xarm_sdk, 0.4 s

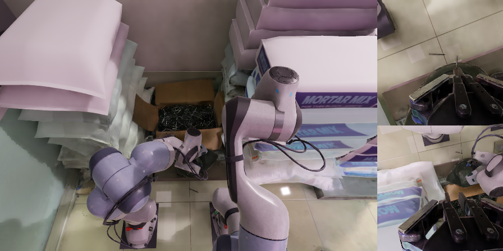R 203 -242 721, 9 -1 -100, 17 99 0, 24. L 236 -28 233, -23 7 -97, 35 94 -2, 2. Camera -176 0 1379, 54 -3 -84, -2 -100 2
right.set_servo_cartesian([202.8, -241.7, 720.6, 179.9, 5.4, 170.1])
right.set_gripper_position(230)
left.set_servo_cartesian([235.9, -27.9, 232.9, -179.0, -13.7, 159.4])
left.set_gripper_position(24)

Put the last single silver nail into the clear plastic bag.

right.set_servo_cartesian([202.8, -241.8, 720.5, 179.9, 5.4, 170.2])
right.set_gripper_position(237)
left.set_servo_cartesian([316.9, -30.8, 233.8, -179.2, -10.9, 138.3])
left.set_gripper_position(2)
